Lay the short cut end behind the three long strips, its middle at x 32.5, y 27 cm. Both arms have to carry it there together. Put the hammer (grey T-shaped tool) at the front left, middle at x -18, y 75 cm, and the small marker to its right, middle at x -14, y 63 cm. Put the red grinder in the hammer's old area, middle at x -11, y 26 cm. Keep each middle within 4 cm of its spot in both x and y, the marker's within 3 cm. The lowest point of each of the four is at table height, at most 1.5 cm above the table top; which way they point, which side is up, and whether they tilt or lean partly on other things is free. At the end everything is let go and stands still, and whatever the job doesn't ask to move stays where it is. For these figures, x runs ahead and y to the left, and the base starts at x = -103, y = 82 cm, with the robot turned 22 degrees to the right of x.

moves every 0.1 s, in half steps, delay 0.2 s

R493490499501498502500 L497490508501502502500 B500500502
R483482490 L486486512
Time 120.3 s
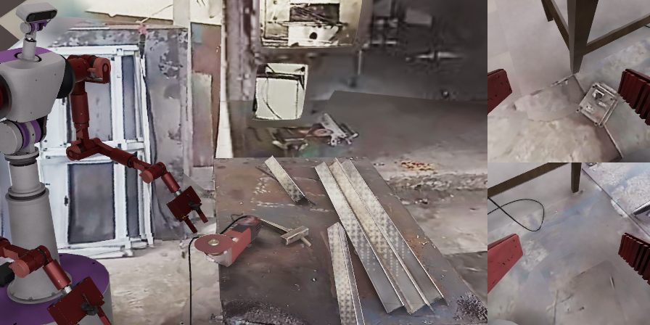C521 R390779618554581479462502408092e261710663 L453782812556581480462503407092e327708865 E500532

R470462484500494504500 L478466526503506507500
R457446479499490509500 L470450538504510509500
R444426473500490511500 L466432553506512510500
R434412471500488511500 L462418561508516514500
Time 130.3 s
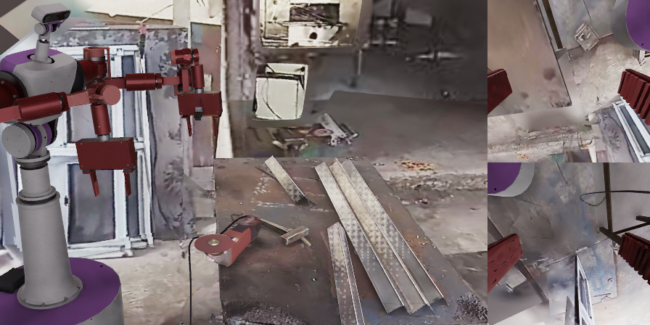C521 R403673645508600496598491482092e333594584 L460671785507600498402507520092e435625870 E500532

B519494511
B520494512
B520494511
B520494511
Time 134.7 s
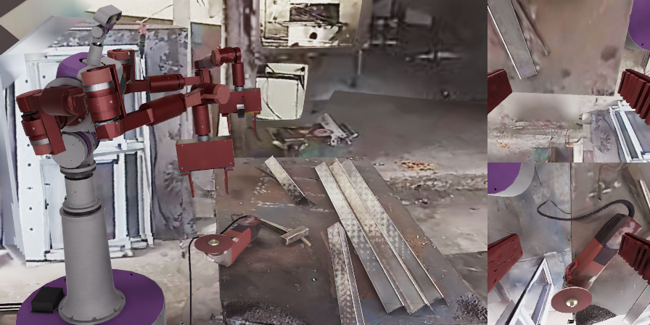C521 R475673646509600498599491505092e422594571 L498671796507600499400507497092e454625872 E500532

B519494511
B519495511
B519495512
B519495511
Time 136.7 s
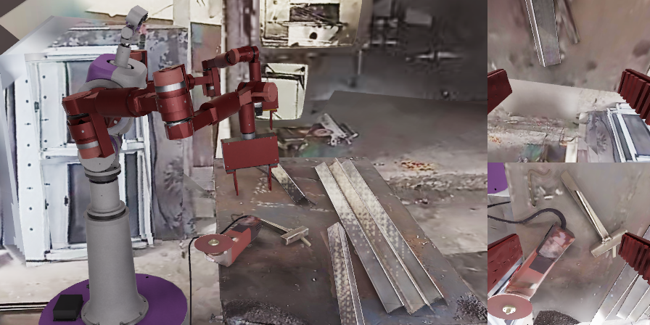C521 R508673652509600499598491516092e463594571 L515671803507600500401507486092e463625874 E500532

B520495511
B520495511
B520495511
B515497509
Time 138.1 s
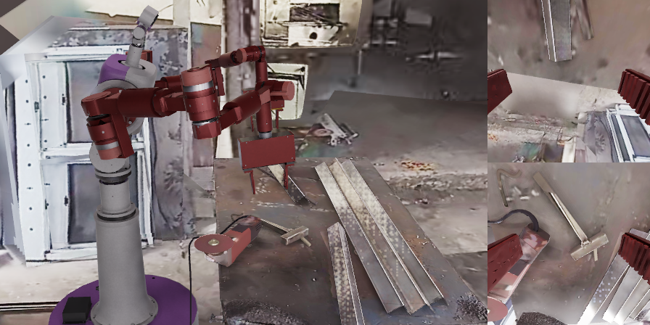C521 R518673654509600499598491519092e476594572 L520671806507600500402507483092e465625875 E500540

E500515
hold
hold
R503502512500500502480 L502504500500500500480
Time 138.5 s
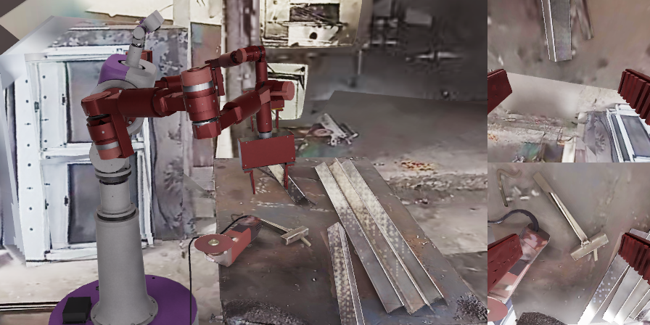C521 R518673654509600499598491519092e477594573 L520671806507600500402507483092e465625875 E500554

R507506522500500502480 L502506500500500500480
R513510547500498502493 L504510498500500502493
R520512567 L508514496
R524518592 L510520495
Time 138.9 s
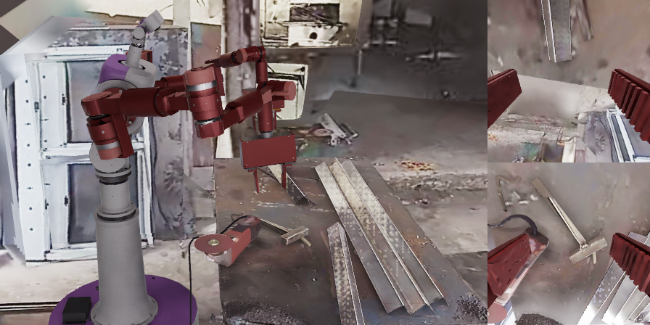C521 R521674661508600499598492520074e482595580 L520672805506600500402506483074e466625875 E500554

R529522608500500504500 L510524495500498502500
R531522616 L512530493
R531522618500498504500 L514534493500498502500
R531522618 L514538493500498504500
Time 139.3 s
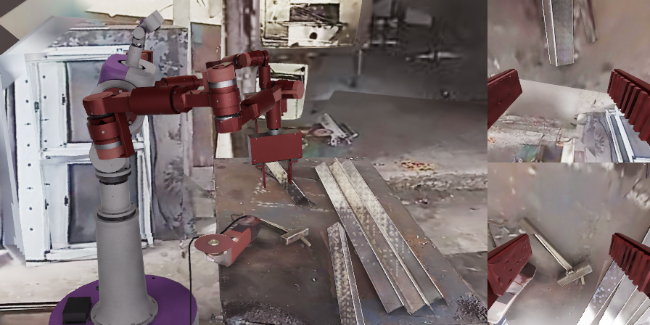C521 R527678681506600499598494519074e490597597 L523677804505600500402505482074e467627873 E500554

R531522616502498504500 L517540491500498504500
R531524618 L515540491500498504500
R533524616500500504500 L512538493
R531524614 L508532496500498502500
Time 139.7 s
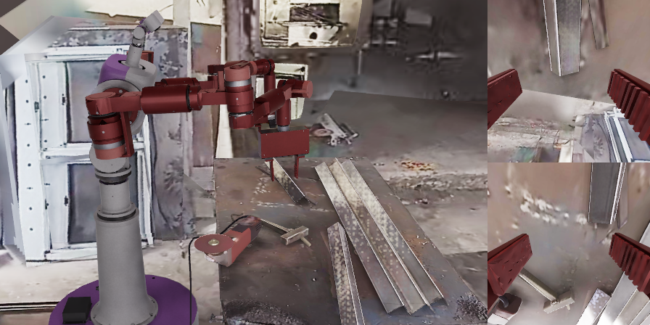C521 R534683706504600500598496520074e496602623 L526686803502600500402502480074e468630871 E500554

R529524612500500504500 L506528496
R520530593 L504524498
R518538571502500504500 L500520500
R505536542 L500512500
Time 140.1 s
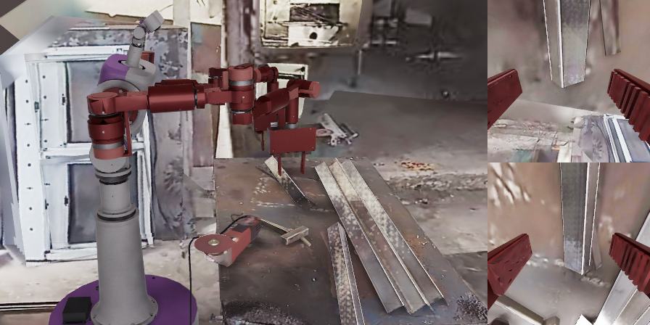C521 R541690730501600499598500521074e496608649 L528692802501600500402501479074e468632869 E500554

R501530512 L500508500500498502500
R500514504 L500504500
hold
hold
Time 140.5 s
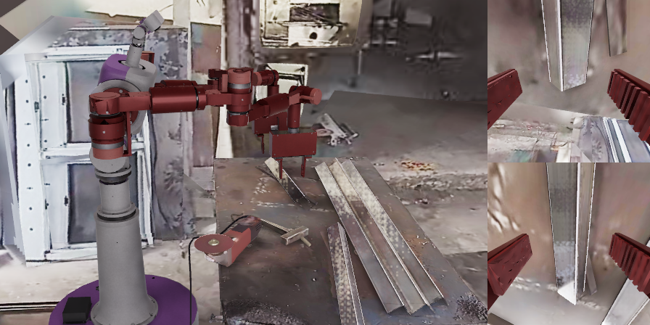C521 R542695734499600500598501521074e494611658 L528694803501600500402501478074e468633869 E500554

hold
R500510500 L500512494
R500520498 L501524488500498498500
R500536498 L499540492
R500548498 L498552496
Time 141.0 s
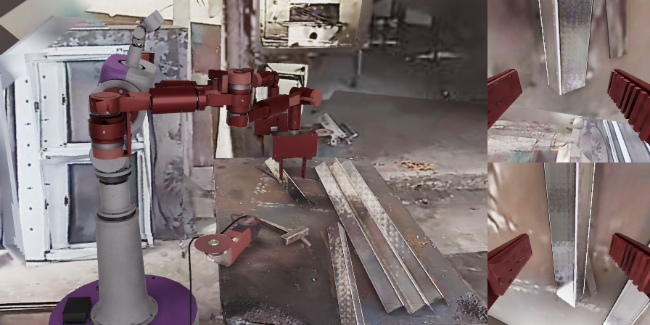C521 R542696734500600500598500521074e494613658 L528697801501600500403501477074e468635869 E500554

R500540498 L498542498
R500526500 L500524500
R500518500 L500516500
R500514500 L500516500
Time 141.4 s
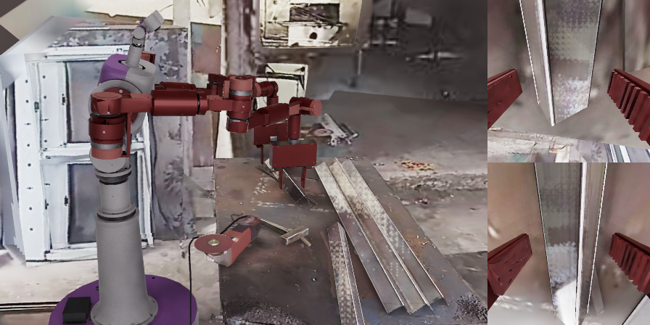C521 R542705734500600500598500521074e494617658 L527705800501600500403501478074e467638869 E500554

R500506500 L500508502
hold
Re500510500
Re500510500
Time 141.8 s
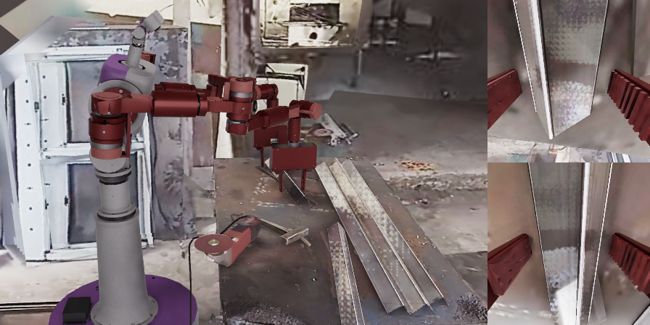C521 R542706734500600500598500521074e494618658 L527707800501600500403501477074e467639868 E500554

hold
hold
hold
hold
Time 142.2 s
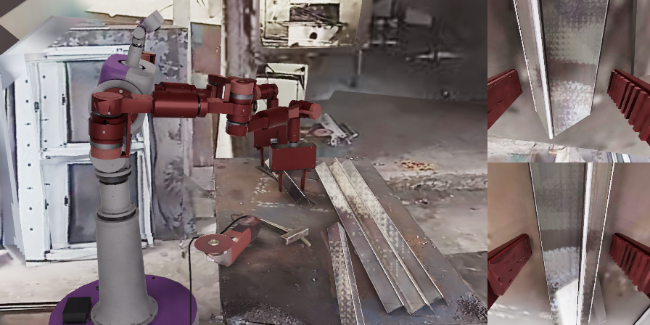C521 R542707734500600500598500521074e494619658 L527707800501600500403501477074e467639869 E500554

hold
hold
R500500500498500500465 L500500500500500500465
R500500500498500500465 L500500500500500500465
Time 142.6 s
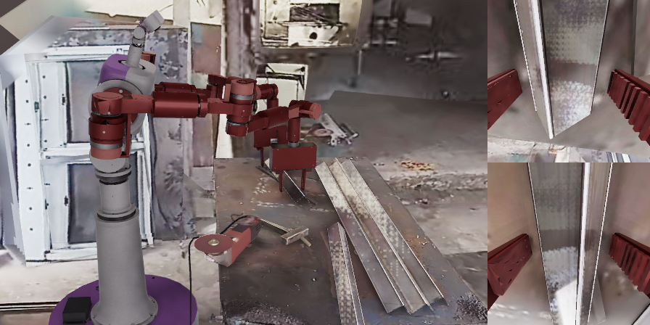C521 R542706734500600500598500521063e494619658 L527707801501600500403501477064e467639869 E500554

R500498500500500500486 L500500500500500500485
R500498500500500500486 L500500500500500500486
R500500500500500500486 L500500498500500500486
L500500500
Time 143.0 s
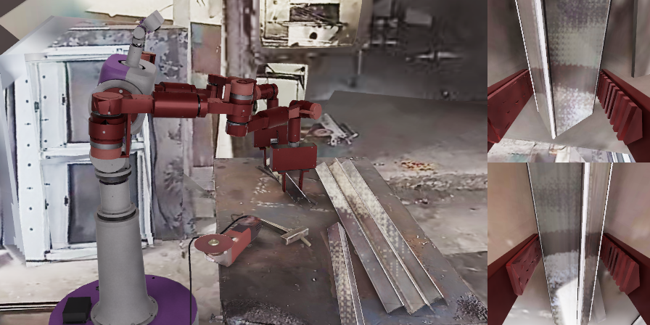C521 R542707734500600499598500521053e494619658 L527707801501600500403501478053e467639869 E500554

R500490500 L502490500
R500482500 L502482500
R500478500 L500476500
R500472500 L500472498
R500464500 L500464500
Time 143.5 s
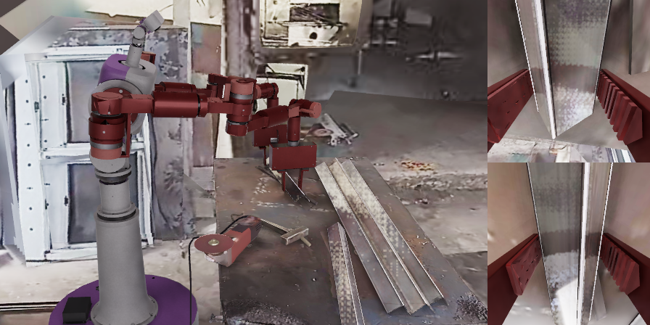C521 R542703734499600499598501520053e494617658 L527704801501600500402501478053e467637869 E500554

R500458500 L500458500
R502448502 L502448498
R502440502 L502442498
R500454500 L502456500
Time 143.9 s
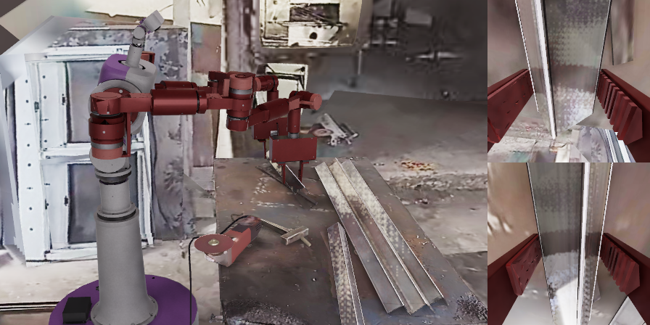C521 R542695734499600499598501521053e494614658 L527696801501600500403501478053e468634869 E500554

R500472500e500496496 L500470500
R500486502e500504498 L500484498
R500496500 L500496500
hold
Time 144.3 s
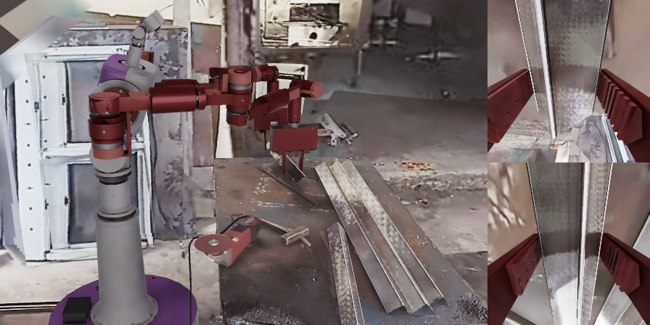C521 R542688734500600499598500521053e494611658 L527689801501600500403501478053e469631868 E500554

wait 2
B502495500
B503491500
B505486500
B505482499
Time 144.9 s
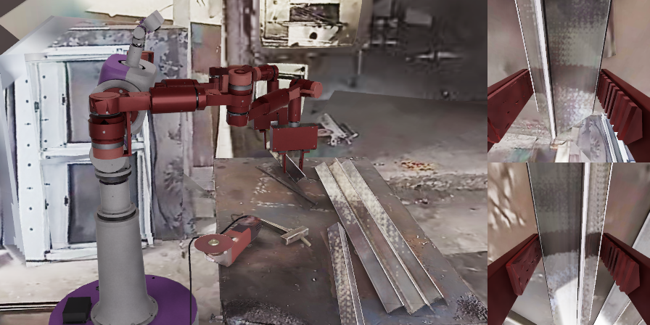C521 R542688734500600499598501521053e494611657 L527689800501600500403501478053e469631867 E500554

B506481499
B506481499
B506481499
B506481499
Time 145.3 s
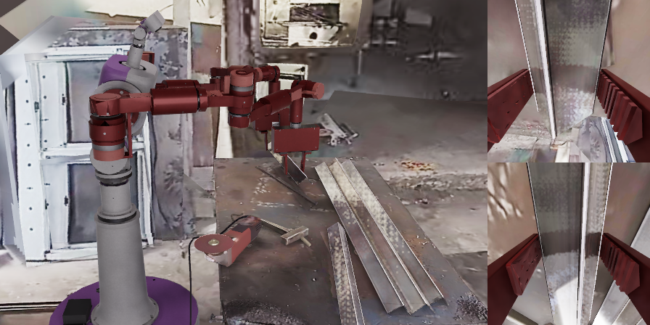C521 R544688729500600499598501521053e496611652 L529689796501600500403501478053e471631863 E500554

B506481500
B505480500
B505480499
B505480499
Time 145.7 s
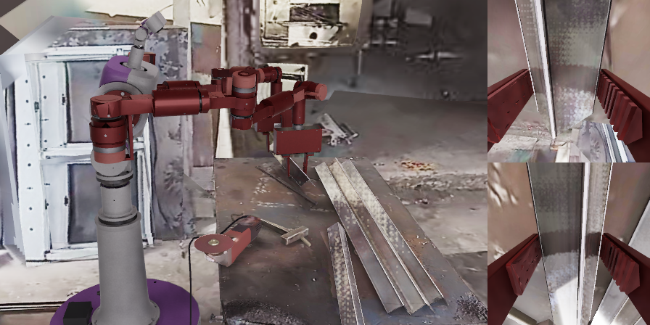C521 R545688724500600499598501521053e498611648 L531689791501600500403501478053e473631858 E500554

B506481499
B506481499
B506481499
B506481499
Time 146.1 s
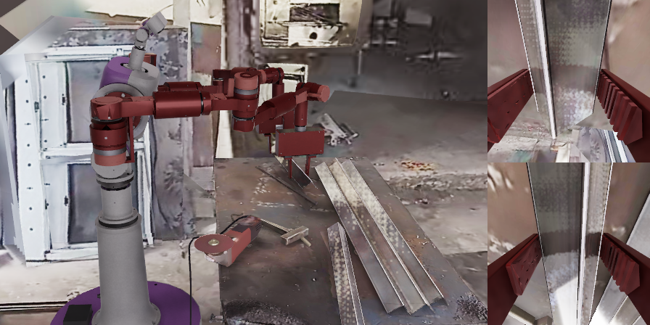C521 R547688719500600499598501521053e499611643 L532689786501600500402501478053e474631854 E500554

B506481499
B506481499
B506481499
B505480499
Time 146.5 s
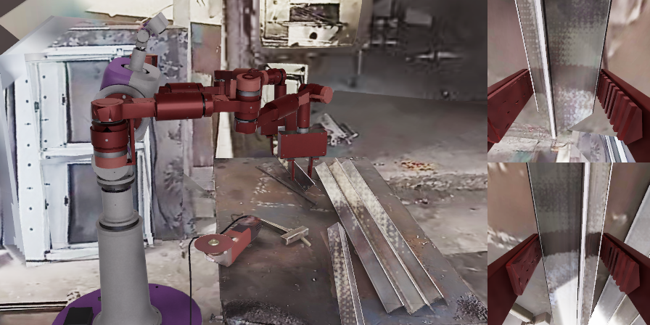C521 R548688715500600499598501521053e500611639 L534689782501600500402501478053e476631849 E500554

B505480499
B505480499
B506481499
B506481499
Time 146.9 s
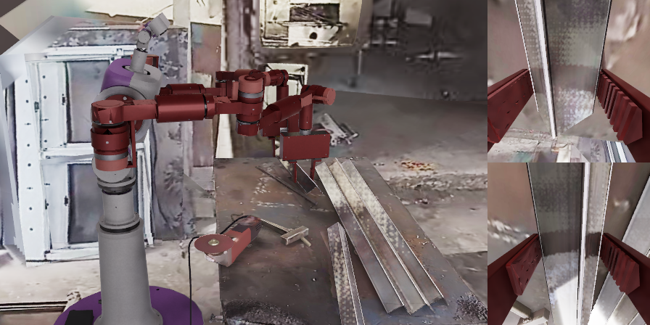C521 R550688710500600499598501520053e502611634 L535689777501600500402501478053e478631845 E500554

B506481499
B506481499
B506480499
B506480499
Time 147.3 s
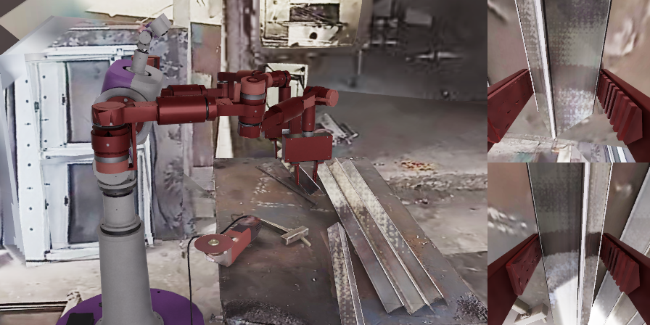C521 R551688705500600499598501520053e503611628 L537689771501600500402501478053e480631839 E500554

B505480499
B505481499
B505481499
B506481499
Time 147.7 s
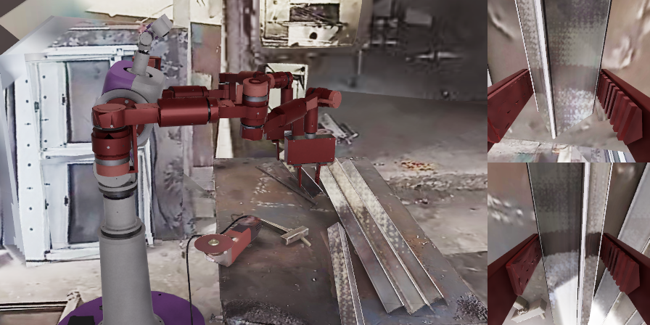C521 R553688700500600499598501520053e505611623 L539689766501600500402501478053e481631834 E500554

B506481500
B506481500
B506481499
B506481499
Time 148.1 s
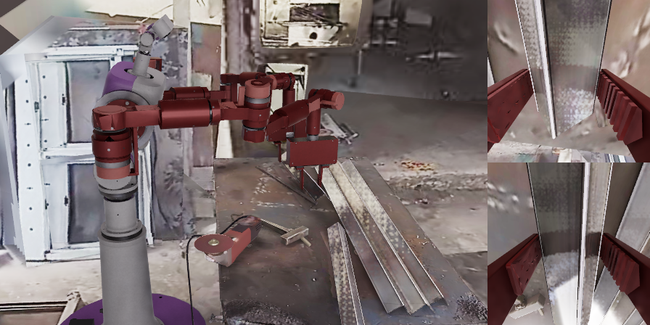C521 R554688695500600499598501520053e506611619 L540689762501600500402501479053e483631830 E500554

B506480499
B506480499
B505480499
B505481499
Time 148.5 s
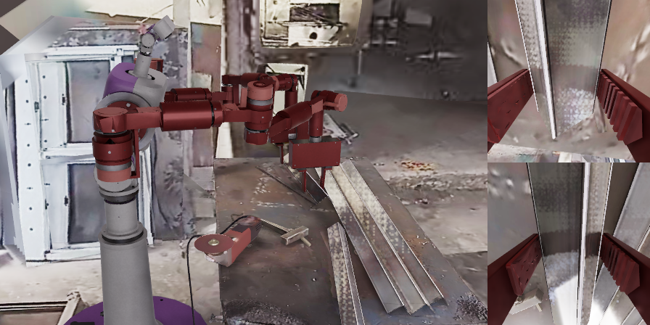C521 R556688691500600499598501520053e507611614 L542689757501600500402501479053e484631825 E500554

B505481499
B506481499
B506481499
B506481499
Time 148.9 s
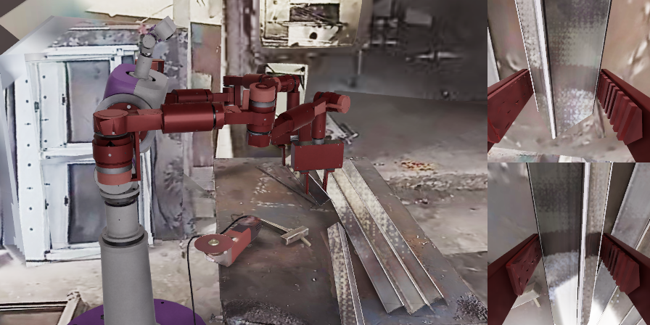C521 R557688686500600499598501520053e509611609 L543689752501600500402501479053e486631821 E500554

B506480499
B506481499
B506480499
B506481499
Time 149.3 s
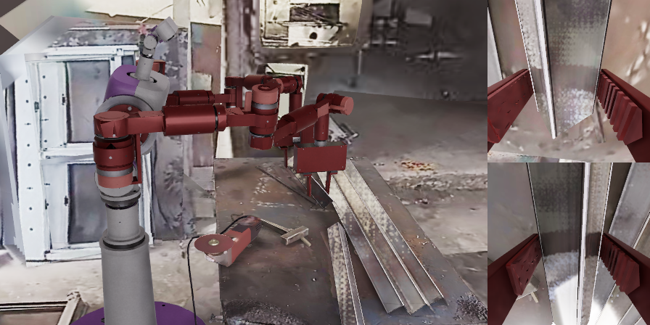C521 R559688681500600499598501520053e510611605 L545689748501600500402501479053e488631816 E500554

B505481499
B505481499
B505481499
B506480499
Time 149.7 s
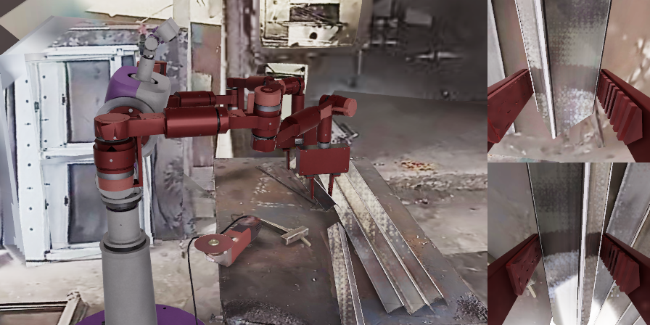C521 R560688676500600499598501520053e512611600 L547689743501600500402501479053e490631811 E500554

B506480499
B506480499
B506480499
B506481499
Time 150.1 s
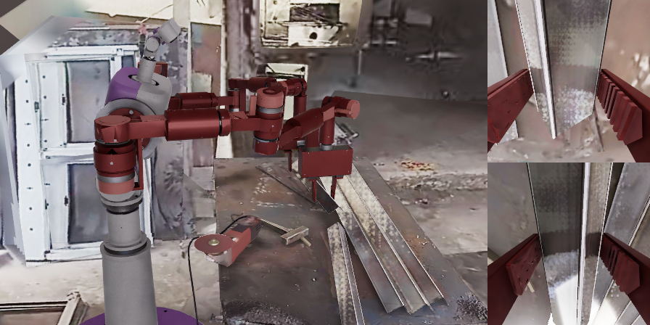C521 R562688670500600499598501519053e513611594 L548689737501600500402501479053e491631805 E500554

B506481499
B506481499
B506481499
B505481499
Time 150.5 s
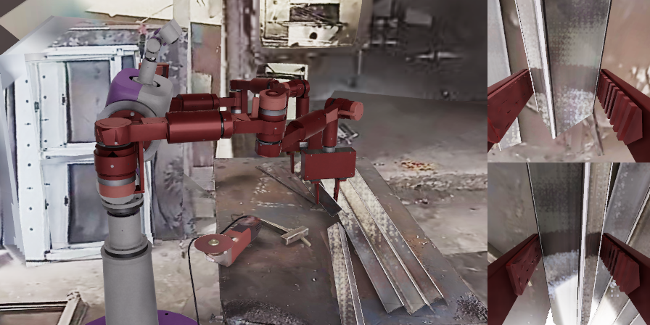C521 R564688665500600499598501519053e515611589 L550689732501600500402501479053e493631801 E500554

B505481499
B505481499
B506481500
B506480499
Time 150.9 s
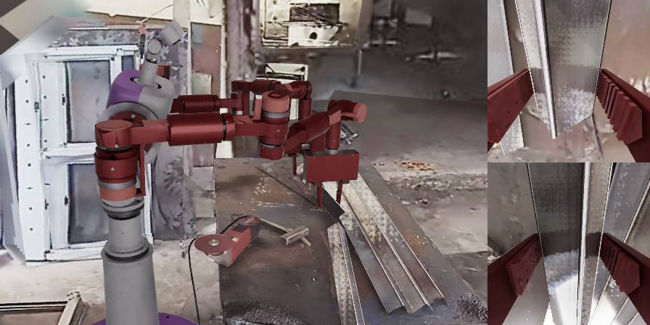C521 R565688661500600499598501519053e516611585 L551689728501600500402501480053e495631796 E500554

B506480499
B506480499
B506481499
B506481499
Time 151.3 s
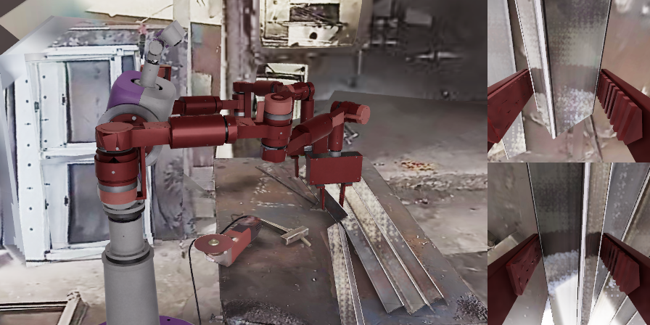C521 R566688656500600499598501519053e517611580 L553689723501600500402501480053e496631792 E500554

B506481499
B505481499
B505481499
B505481499
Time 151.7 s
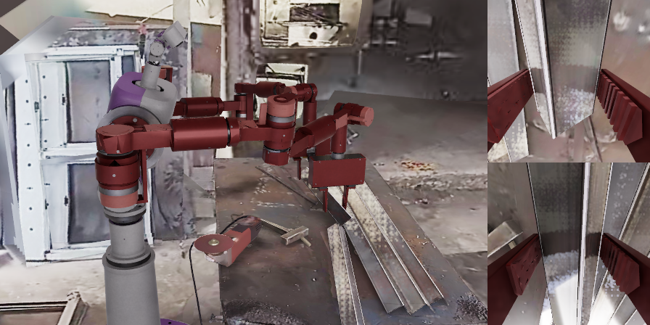C521 R568688651500600499598501519053e519611576 L554689718501600500402501480053e498631787 E500554

B506481499
B505485499
B504490500
B502494500
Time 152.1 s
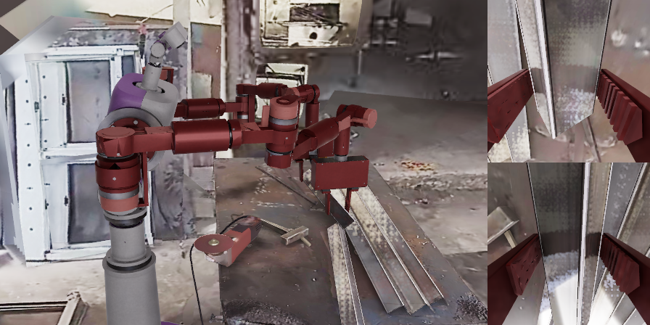C521 R569688646500600499598501519053e520611571 L556689713501600500402501480053e499631782 E500554

hold
hold
hold
hold
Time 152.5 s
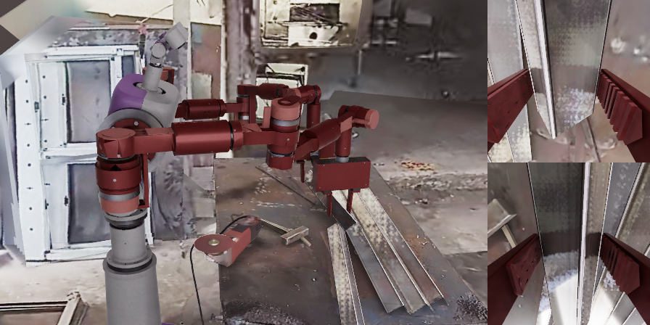C521 R569688645500600499598501519053e520611569 L556689712501600500402501480053e501631780 E500554

R508500494500500498490 L512500493
R519498487500500496490 L523500485500500496490
R539498470500502490490 L543500470502502490490
R554498456503504488490 L562500459503504488490
R569498443503504486490 L576498445501502486490
R577498437503504484490 L587498440503504484490
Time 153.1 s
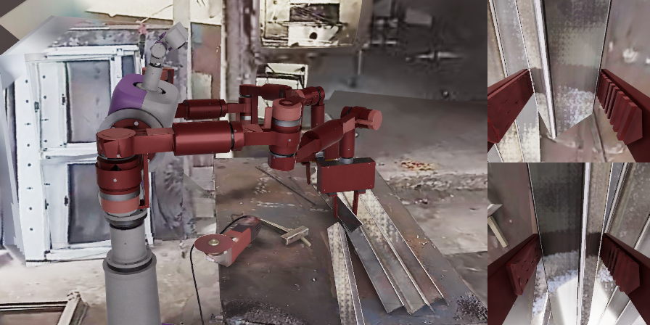C521 R577688639505600500598495517053e522610564 L565689707506600501402506482053e504630774 E500554

R579496433503504482490 L589498438503504484490
R579496433501506482490 L587498434503504484490
R579498433501506484490 L587498434503504482490
R579498435503504484490 L589498438501504482490
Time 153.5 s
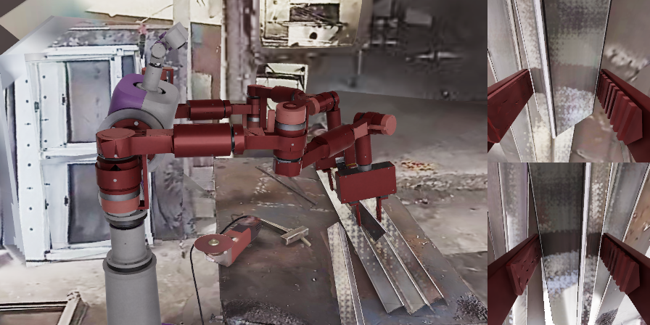C521 R593688626518598502597482513053e523610554 L584689694518598502403518486053e511627759 E500554

R579498435503504482490 L591498438501504482490
R579498439503506482490 L589498436503506482490
R580502445503506484490 L590502448503504484490
R580508455503506484490 L592506456503504484490
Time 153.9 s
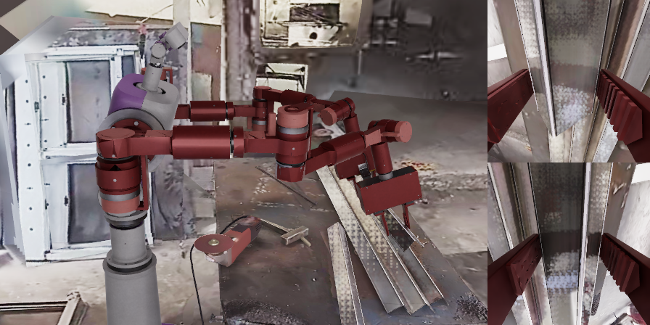C521 R613688611532595502594468509053e524610547 L607689679533594503406533491053e515625739 E500554

R575514473501504484490 L583510467503504484490
R569516487501504486490 L575514481501502486490
R548514496502504492490 L552512490500502492490
R530510499502502496490 L530508495500502496490
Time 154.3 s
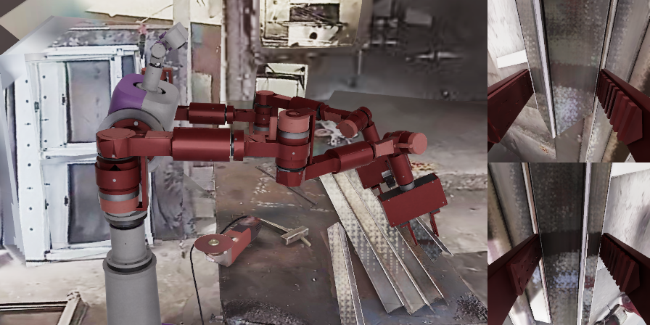C521 R628690605542591502591458506053e524613548 L624691673542590503410543494053e516625722 E500554

R514504503 L514502499
hold
hold
hold
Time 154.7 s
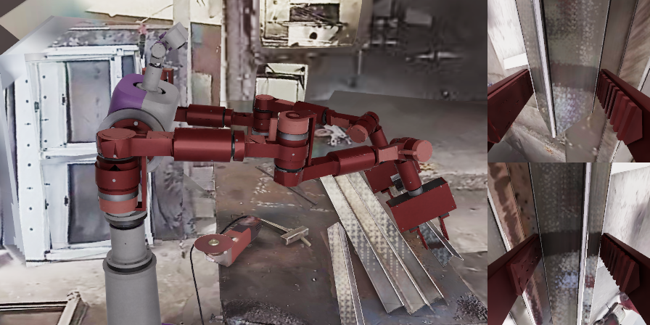C521 R631691605543590503590457505053e523614551 L627692673544590503410544495053e515626716 E500554

R498508500 L498508498
R494516500 L496516498
R494528500 L494528500
R494538498 L492538500
R496532498 L496532500
